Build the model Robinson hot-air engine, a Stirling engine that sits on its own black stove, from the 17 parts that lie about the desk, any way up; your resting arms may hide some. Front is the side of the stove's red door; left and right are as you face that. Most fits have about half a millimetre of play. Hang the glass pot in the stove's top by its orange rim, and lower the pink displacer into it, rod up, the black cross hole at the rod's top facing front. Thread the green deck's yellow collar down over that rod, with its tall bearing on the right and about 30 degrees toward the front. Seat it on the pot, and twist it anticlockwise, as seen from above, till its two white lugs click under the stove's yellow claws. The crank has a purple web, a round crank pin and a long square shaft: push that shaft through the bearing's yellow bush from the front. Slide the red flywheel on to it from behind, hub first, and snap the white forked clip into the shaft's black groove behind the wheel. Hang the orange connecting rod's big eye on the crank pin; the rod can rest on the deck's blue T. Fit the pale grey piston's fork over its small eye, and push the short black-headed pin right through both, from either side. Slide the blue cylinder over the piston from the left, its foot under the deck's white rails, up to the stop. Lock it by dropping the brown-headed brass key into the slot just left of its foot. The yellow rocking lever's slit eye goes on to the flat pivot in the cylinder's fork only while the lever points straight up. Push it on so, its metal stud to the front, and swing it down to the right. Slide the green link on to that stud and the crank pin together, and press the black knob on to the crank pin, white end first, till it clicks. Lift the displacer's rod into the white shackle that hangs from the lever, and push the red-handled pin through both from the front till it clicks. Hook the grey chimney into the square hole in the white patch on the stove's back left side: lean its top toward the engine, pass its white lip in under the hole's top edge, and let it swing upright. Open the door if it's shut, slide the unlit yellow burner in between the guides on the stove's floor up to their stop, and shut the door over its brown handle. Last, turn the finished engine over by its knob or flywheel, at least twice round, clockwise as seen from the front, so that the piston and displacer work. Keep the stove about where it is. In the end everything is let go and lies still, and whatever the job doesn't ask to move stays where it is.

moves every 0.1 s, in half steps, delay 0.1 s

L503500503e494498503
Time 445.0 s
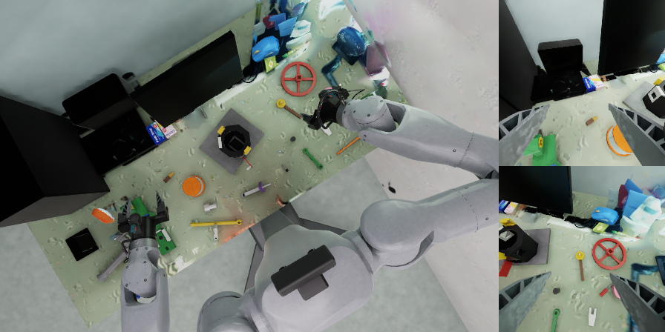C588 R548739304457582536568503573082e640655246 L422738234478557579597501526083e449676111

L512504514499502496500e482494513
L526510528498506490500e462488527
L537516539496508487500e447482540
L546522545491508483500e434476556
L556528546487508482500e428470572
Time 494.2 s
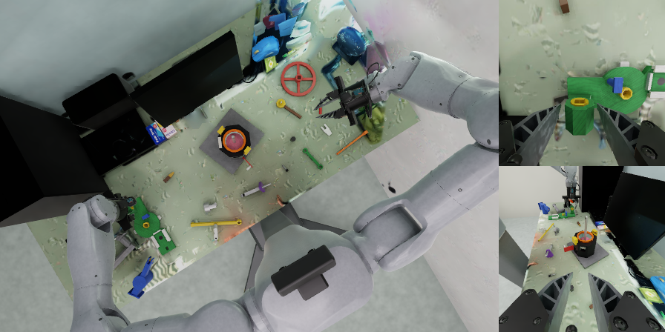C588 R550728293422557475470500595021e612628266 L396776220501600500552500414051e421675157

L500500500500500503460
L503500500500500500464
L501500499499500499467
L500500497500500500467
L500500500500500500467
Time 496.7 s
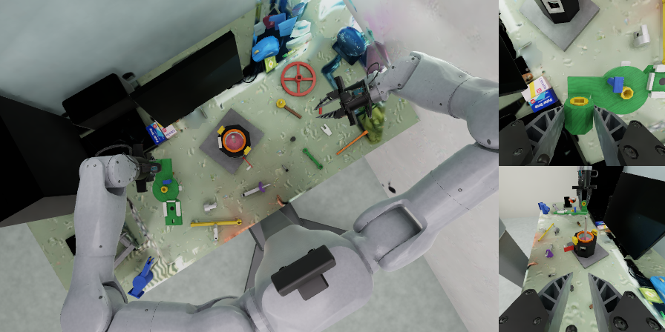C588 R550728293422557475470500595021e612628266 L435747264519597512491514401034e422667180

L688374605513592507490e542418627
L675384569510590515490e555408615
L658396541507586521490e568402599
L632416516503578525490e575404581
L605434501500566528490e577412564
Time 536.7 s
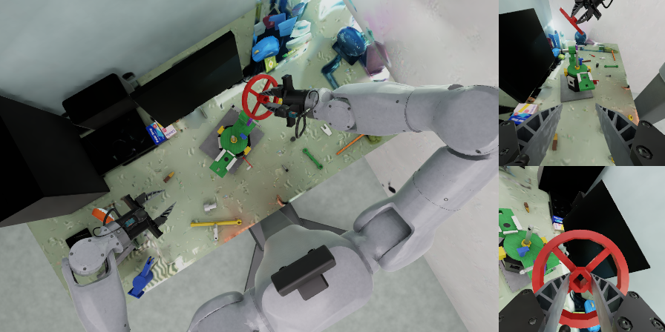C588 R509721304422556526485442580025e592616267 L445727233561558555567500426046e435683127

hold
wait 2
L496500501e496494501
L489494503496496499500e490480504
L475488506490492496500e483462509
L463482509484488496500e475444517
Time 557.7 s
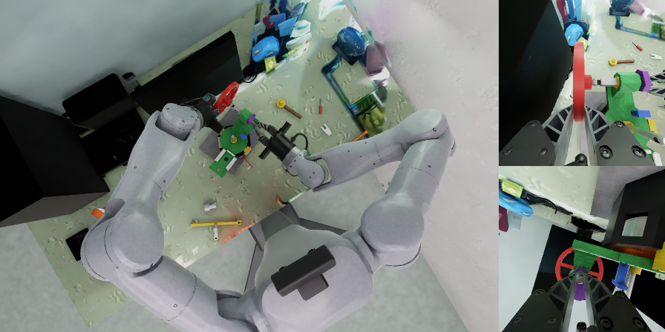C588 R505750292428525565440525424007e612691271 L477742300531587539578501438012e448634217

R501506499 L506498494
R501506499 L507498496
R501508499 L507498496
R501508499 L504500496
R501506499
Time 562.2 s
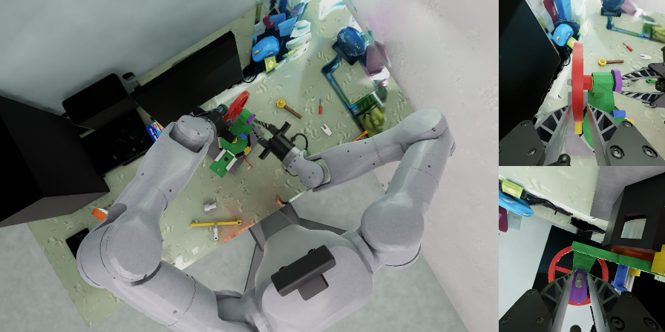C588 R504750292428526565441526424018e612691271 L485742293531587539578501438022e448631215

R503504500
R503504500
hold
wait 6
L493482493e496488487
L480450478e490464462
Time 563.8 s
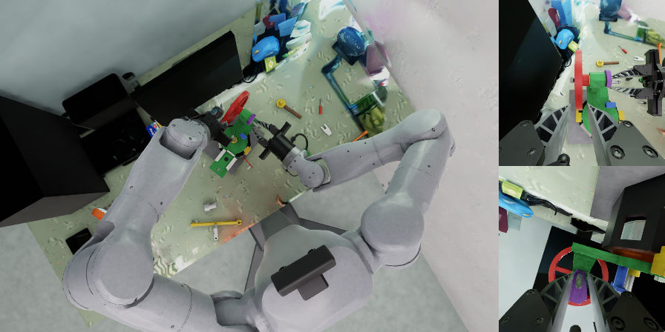C588 R505751292428526565441525424018e612691271 L482733289531587539578500438022e446624207

L497502497
L497502497
L499502499
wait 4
L489500497e499498496
L463496495506498500500e491494483
L431490491511498497500e480490466
L402486475513498496500e474486449
L382482458515498496500e468484435
L377480434517500494500e466484423
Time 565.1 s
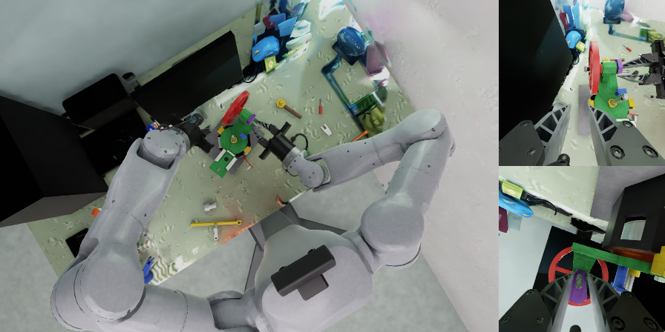C588 R505751292428526565441525424018e612691271 L464730284533581548578505437022e441623198

L386482411515502490500e466488414
L402486391514504486500e468494410
L427492377514508483500e470502407
L454498369514510483500e473508410
L478500370512510481500e479512415
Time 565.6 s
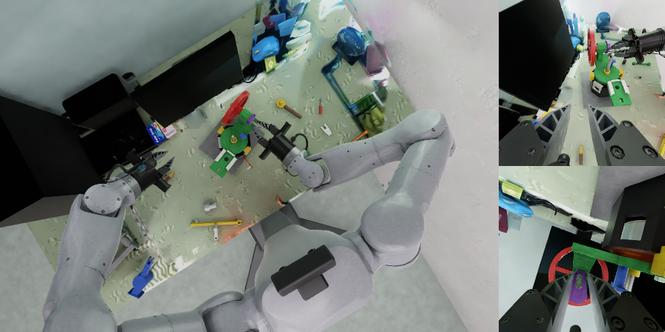C588 R505751292428526565441525424018e612691271 L444727260545571554574505432022e435621179

L498502381511510480500e483516425
L511502399510510481500e486518439
L516502423507508484500e491514455
L512500456504506490500e494510475
L505500483e498504490
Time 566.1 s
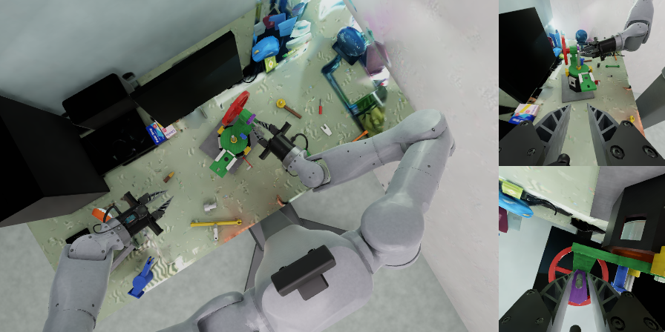C588 R505751292428526565441525424018e612691271 L445727234560558554567500426022e431624164

hold
hold
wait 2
R514494486e514496491
R542484463e539488477
R549482455e545484474
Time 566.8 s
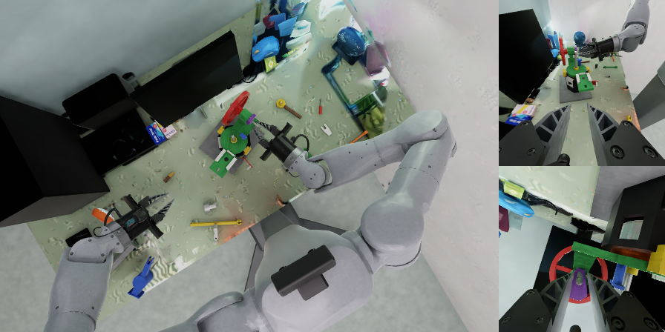C588 R508749288428525565441526424018e614691270 L446727233561557554566500425022e431625163

R532492475e527490484
R510498493
hold
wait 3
R499478499e504488501
R500440500e514466503
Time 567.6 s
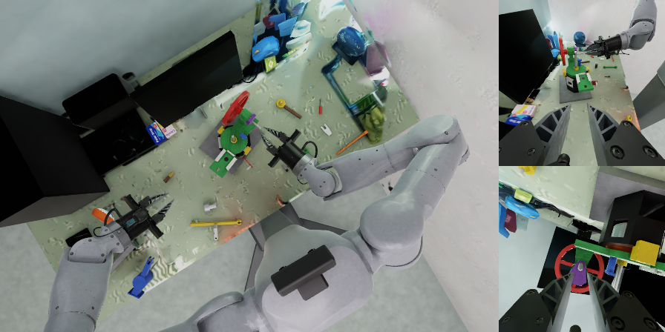C588 R512747285428526564441525424018e619688268 L446727233561557554566500425022e431625163

R500428503e517460503
R499454504e510476501
R499486504
hold
hold
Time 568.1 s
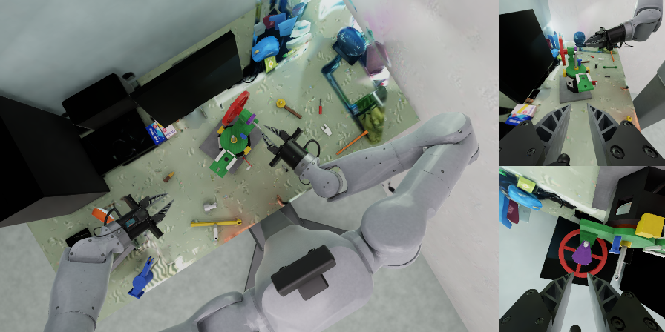C588 R512738285428526565441525424018e621683268 L446727233561557554566500425022e431625163

hold
R501504504500500497500e500498500
R509520511498502490500e500494503
R519540521495502482500e500490503
R530556532494504475500e501486504
R543568545492506468500e500482506
R555580550487508462500e500480506
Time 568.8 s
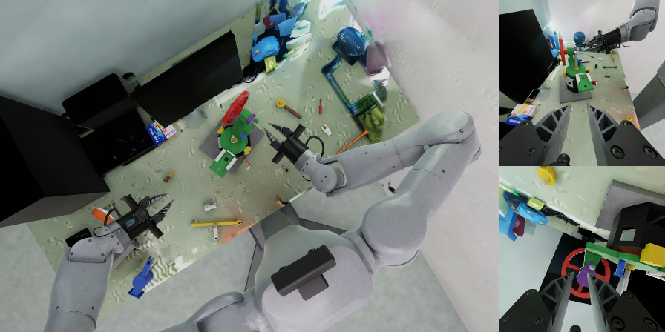C588 R518751290437543564444532423018e620681269 L446727233561557554566500425022e431625163

R570582554484512459500e500478506
R584582554480514458500e500474506
R593578551475516459500e503472506
R601568548471518461500e503472503
R605558535468520464500e504472501
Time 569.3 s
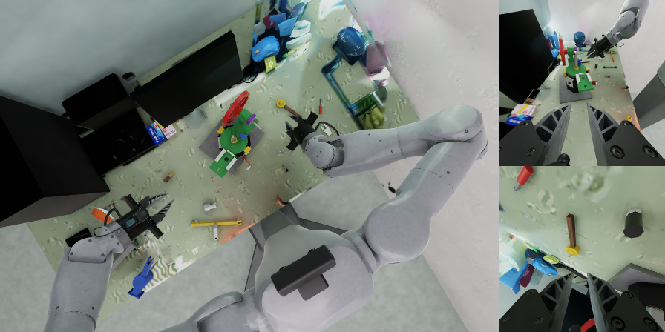C588 R538772300465574557447534422018e621676270 L446727233561557554566500425022e431625163

R602544527466524469500e504472501
R596534513463526475500e506474500
R584518506463528481500e506474497
R571508496463528486500e506476497
R554500491466526492500e506478497
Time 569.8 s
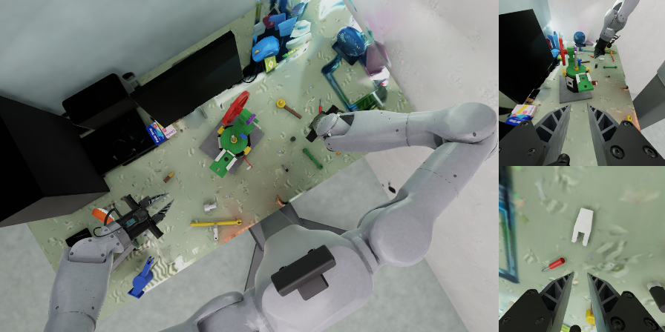C588 R565783299497597525436518426018e622669270 L446727233561557554566500425022e431625163

R539494488470524496500e507482496
R525488485472522500500e507484496
R515486490477518503500e504488496
R508488497486514503500e503490497
R504492499493508502500e501494499
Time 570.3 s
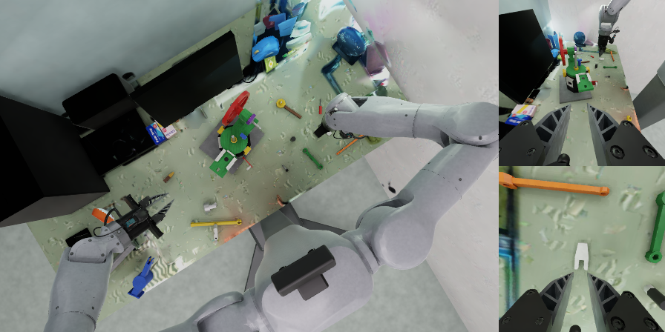C588 R571781294500600501423501436018e623665269 L446727233561557554566500425022e431625163

R501496501e501498499
hold
hold
hold
hold
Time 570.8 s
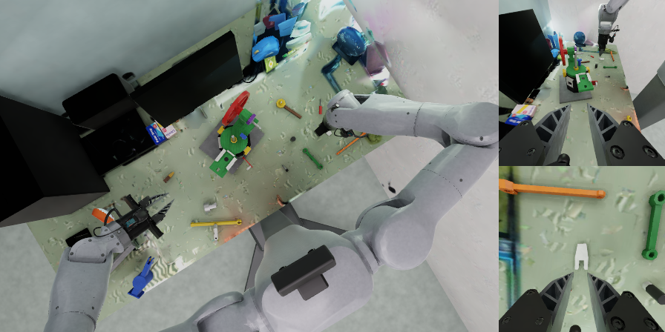C588 R571781295500600500423500437018e623665269 L446727233561557554566500425022e431625163

hold
hold
R500500500500500500520
R500500500500500500520
R500500500500500500511
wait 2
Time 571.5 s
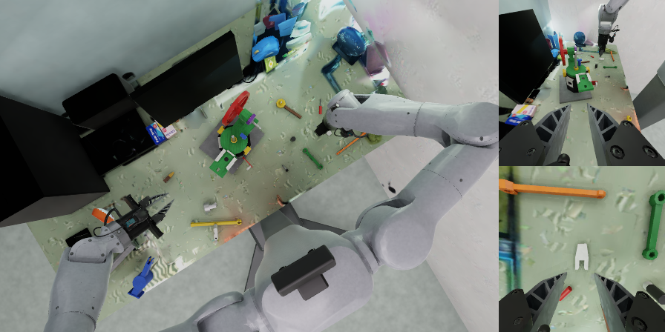C588 R571781295500600500423500437038e622665270 L446727233561557554566500425022e431625163

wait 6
R499516499e486500512
R497546500e462502530
R500552500e455504535
R503528497e475504520
R500508497
hold
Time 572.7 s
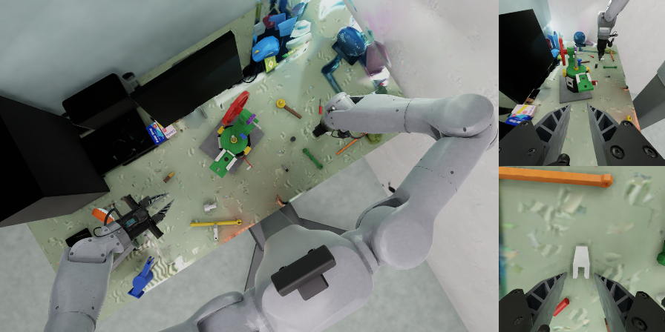C588 R571788295500600501422500437038e617665274 L446727233561557554566500425022e431625163

hold
hold
R501502499499500499462
R501502499499500499462
R500500497500500500477
R500498500500500500481
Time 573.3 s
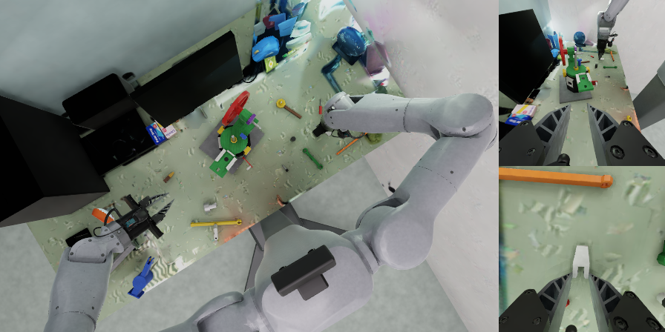C588 R571788295500600500422500437021e619665273 L446727233561557554566500425022e431625163

R500500500500500500481
R499500499500500500481
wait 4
R499478499e514498488
R497432497497502500490e546494464
R493394504500502503490e566494441
R493406513504500504490e556498445
R496454507504500504490e528500471
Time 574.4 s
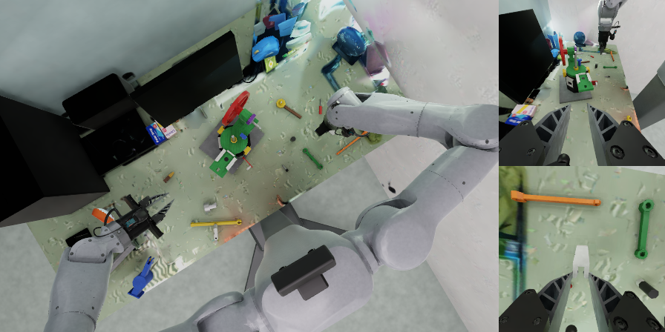C588 R571772294501600499423500436021e625664267 L446727233561557554566500425022e431625163

R499488504
hold
hold
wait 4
R493502496500502503490e500500500
R474504486496504510490e497502503
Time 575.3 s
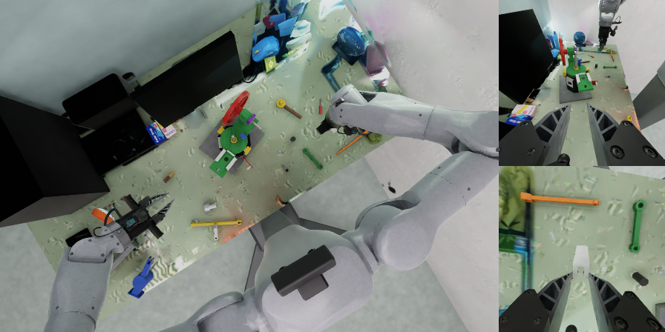C588 R571771295500600500422500437021e628664265 L446727233561557554566500425022e431625163

R449508472492506520490e496504504
R423510462488508530490e493506507
R400506451484510537490e490510510
R385498447482512544490e489512511
R370488441481514551490e487514513
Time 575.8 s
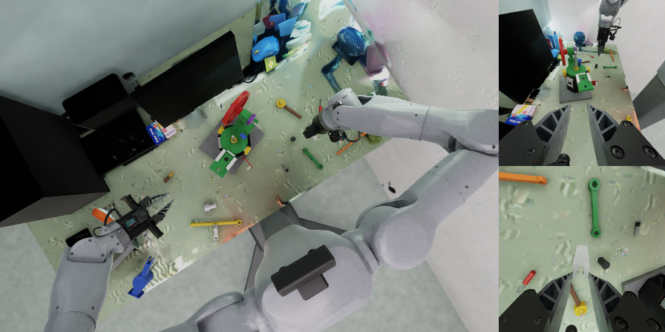C588 R551771287473596492421474445021e627666266 L446727233561557554566500425022e431625163

R363474443480514555490e486518512
R359458447481516560490e486522512
R363442451481518563490e486524512
R375428457483516564490e486526509
R388416469485518564490e487530507
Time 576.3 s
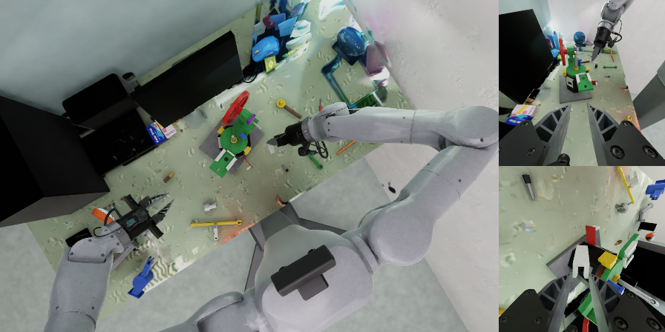C588 R511756276421560488447423465021e623671268 L446727233561557554566500425022e431625163

R406410479487518562490e489530506
R428406486488518561490e489530503
R448406494492518557490e490530502
R465412496495518551490e493530499
R479422499498518545490e493528499
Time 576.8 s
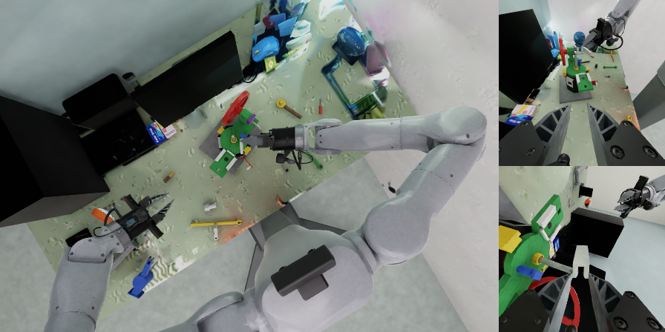C588 R494730275400508502492403476021e621678269 L446727233561557554566500425022e431625163

R492436500498516537490e494524497
R497450500499512530490e496520496
R500464500499508521490e497516497
R501482499499506513490e499510499
R501494499e499504499
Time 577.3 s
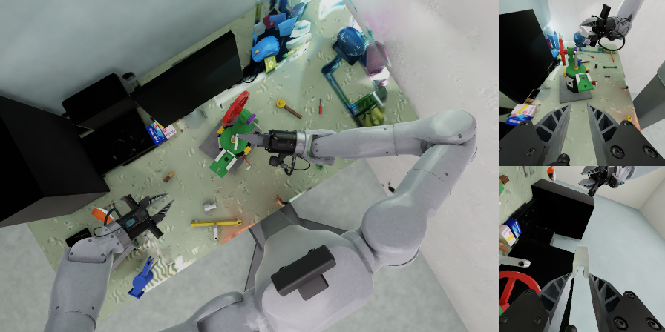C588 R493718276402483513513404475021e620682269 L446727233561557554566500425022e431625163

hold
hold
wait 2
L506502503500500497500e499502501
L521504512498498490500e493510510
L546506525498494479500e486520520
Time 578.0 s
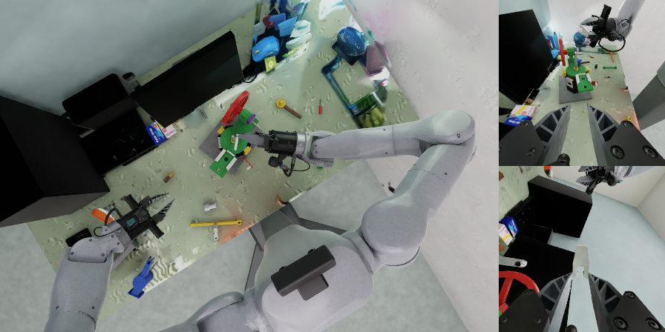C588 R493717276402483513514404476021e620683269 L447727234563555555567498426022e430627164

L570508531495492468500e481532526
L590510534491490458500e475544531
L601506539491488449500e472556534
L605500541489486442500e472566534
L605494541486482437500e474574530
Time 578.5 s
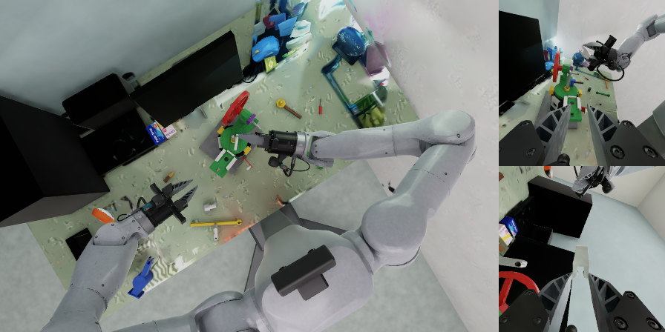C588 R493718276402483513514404476021e620683269 L468727245573531560568466435022e424638171

L597488541483480434500e476578524
L584484537481478431500e480582517
L566480536481476431500e485582510
L550480532481474434500e489580503
L533484529482474438500e493574496
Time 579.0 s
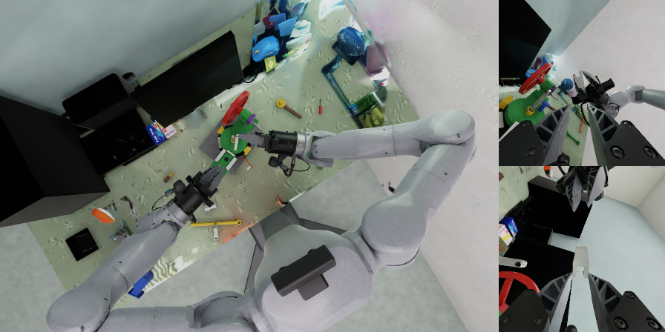C588 R493718276402483513514404476021e620683269 L486723255568501573549425455022e420655175

L520488525482476444500e497568492
L507494521484478451500e500558489
L499496516487482459500e500546489
L496500510490486470500e501534490
L497500506494492483500e501520493
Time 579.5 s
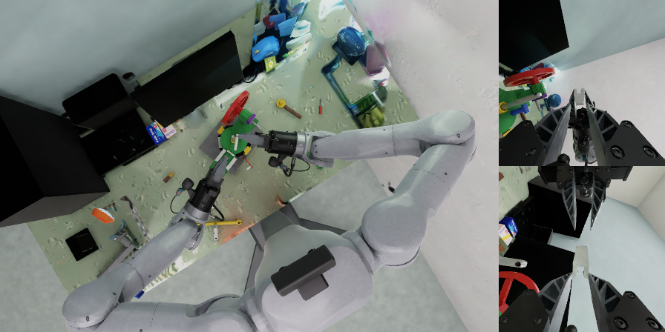C588 R493718276402483513514404476021e620683269 L487720262547485587516405475022e419669173

L501500501498498493500e500508497
hold
hold
hold
hold
L500500500499500499512
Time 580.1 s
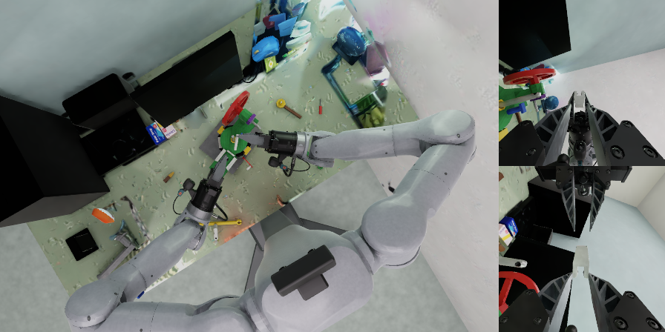C588 R493718276402483513514404476021e620683269 L488720262546484587514404476022e419671172

L500500500500500500512
L500500500500500500507
hold
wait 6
L512498517e502502516
L533494549499500501500e505508547
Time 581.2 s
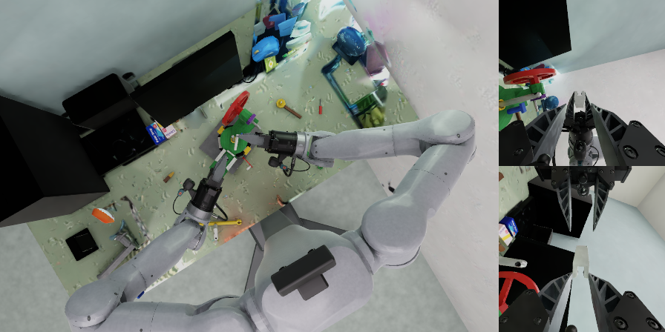C588 R493718276402483513514404476021e620683269 L488720263546485588513404476034e420671173

L542490557e508510555
L529490531e506506531
L509498508
hold
hold
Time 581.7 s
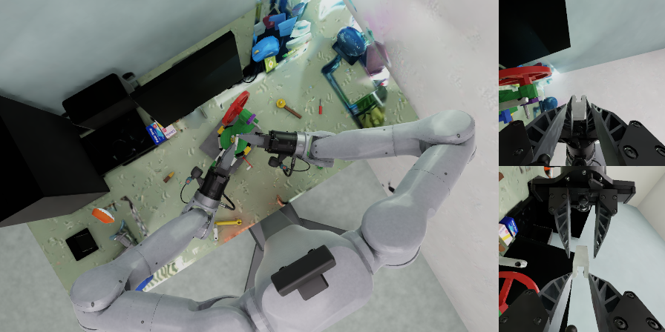C588 R493718276402483513514404476021e620683269 L493718270546485587514404476034e421673180

hold
L500502500499500501466
L500502500499500501466
L500500500500500500480
L499500499500500500481
L499500499500500500481
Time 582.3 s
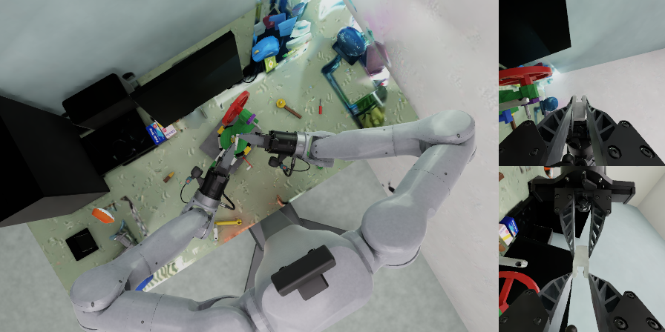C588 R493718276402483513514404476021e620683269 L493719271546486588514404477020e421673180

L500500500500500500481
hold
hold
hold
hold
R500500500500500500514
R500500500500500500512
R500500500500500500509
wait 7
R518504498e514494491
R556510493e538482473
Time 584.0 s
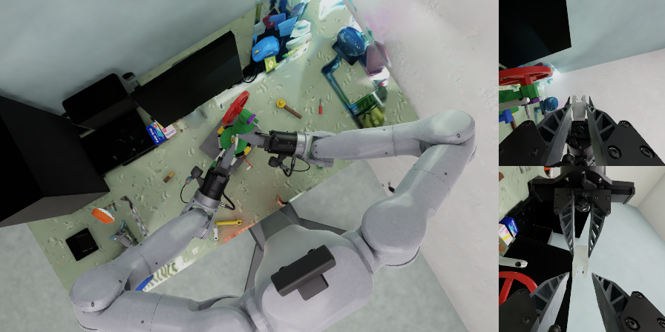C588 R493717276402482513514404476031e620682268 L493719271546486588514404477020e421673180

R571516493e543476467
R542514499e525484480
R513506501
hold
hold
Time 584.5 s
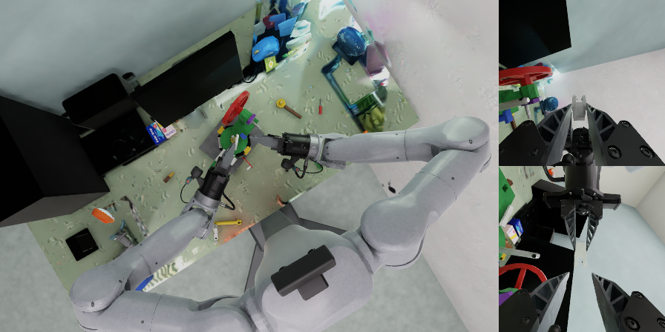C588 R502719275402482513514404476031e626679264 L493719271546486588514404477020e421673180

hold
R503506508499502496500e503496497
R509518534494510489500e508490494
R519534566487520479500e514482491
R534546589480526469500e520472486
R550552601475532465500e525466480
R569556604471536464500e528464474
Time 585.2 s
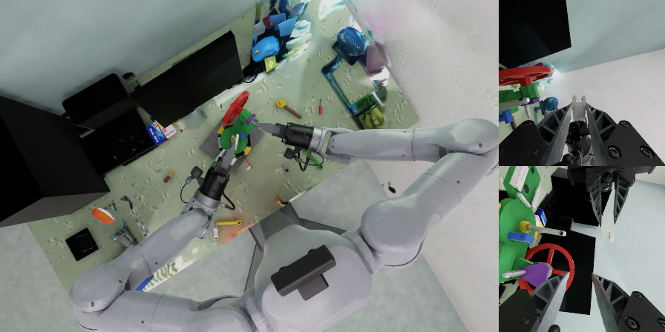C588 R509730291406508532489401492031e630674261 L493719271546486588514404477020e421673180

R586558595464536462500e531462468
R599556579460536464500e531458463
R603546558459534468500e529460461
R601538534457530472500e528462460
R591524516459526479500e525466460
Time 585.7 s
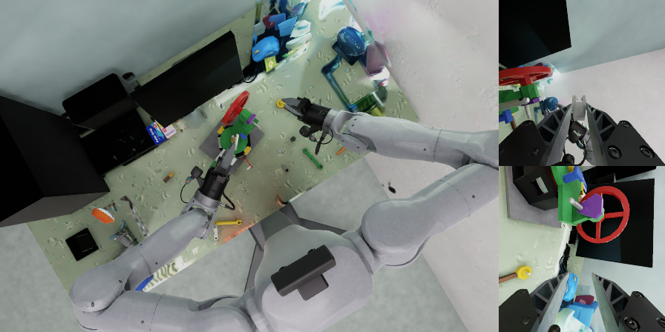C588 R533746307428552545462415537031e636666253 L493719271546486588514404477020e421673180

R576512502463522484500e521472462
R561504495470516488500e516476466
R544498492479510493500e511482474
R525496494487506496500e507490484
R510498498496504499500e504496493
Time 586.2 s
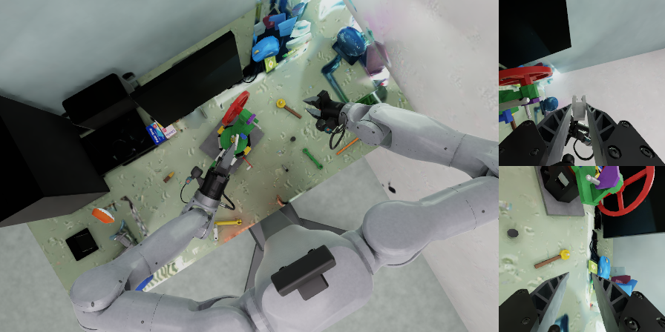C588 R547749306439569538461431561031e640660246 L493719271546486588514404477020e421673180

R500496503
hold
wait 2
R504502501497502500500e500500500
R511508500487504499500e500502500
R520516500477508498500e499506501
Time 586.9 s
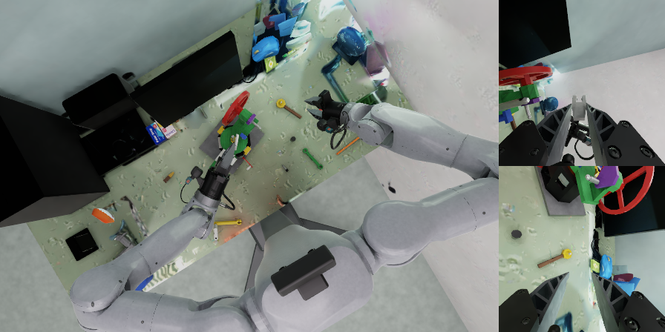C588 R548749305440571537462434565031e640660245 L493719271546486588514404477020e421673180

R524516501469510498500e500508503
R523512494460512501500e499510504
R518500493458512503500e499510504
R510486487455508509500e497510506
R500468486455506515500e496510507
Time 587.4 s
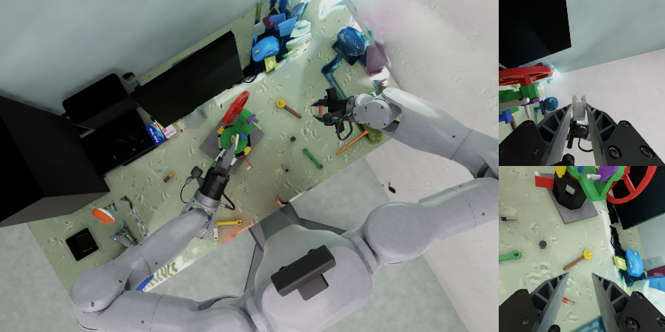C588 R553751300440580511470465589031e640662246 L493719271546486588514404477020e421673180

R496452485455502518500e496510507
R490438485459498522500e496510507
R487428490466498523500e496508507
R489424495472496523500e496506507
R491432497479494522500e496506507
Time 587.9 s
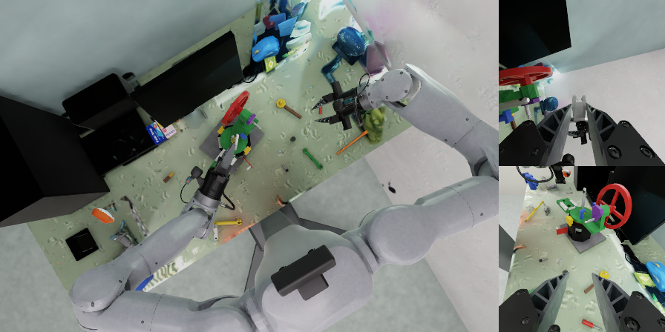C588 R550735294426565482472495596031e639664248 L493719271546486588514404477020e421673180

R496446499486494517500e497504506
R497466500493498510500e499502504
R499488504e499502501
hold
hold
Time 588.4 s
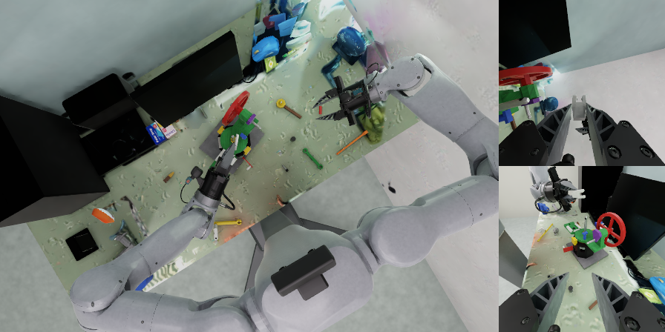C588 R549728293422557476470499595031e639665248 L493719271546486588514404477020e421672180

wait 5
L497502500e499500499
L487508499501506501490e499500499
L475518498503514503490e499498499
L455528498504518504490e499498499
L439534494503520506490e499498499
